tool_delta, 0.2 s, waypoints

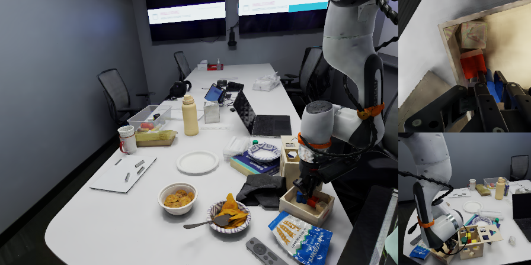R 343 577 642, 4 100 4, -90 6 -43, 17. Camera 626, -4 42 91, 100 8 0

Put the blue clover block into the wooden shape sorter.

R506503478500500500483
